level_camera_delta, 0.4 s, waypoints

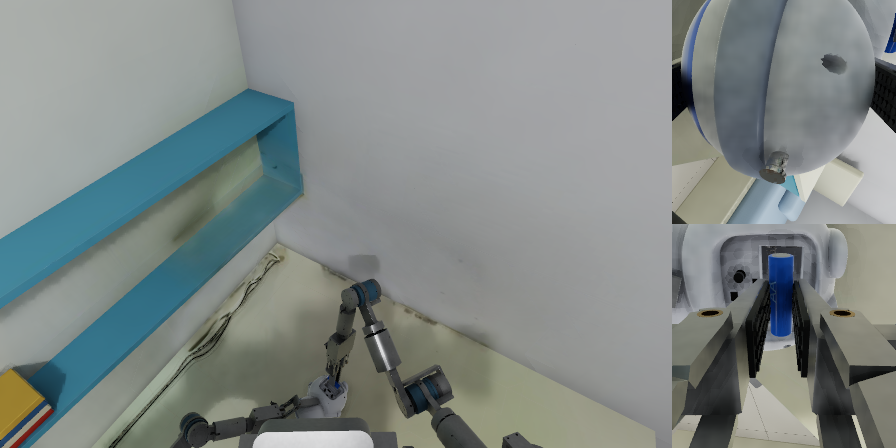R -4 1180 416, -12 95 -27, 66 28 70, 13. L -73 1232 335, 81 51 30, 38 -83 40, 88. Camera 1299, 0 73 69, 100 0 0

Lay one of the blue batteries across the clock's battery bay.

R501520499499501500487 L500503498499500501459
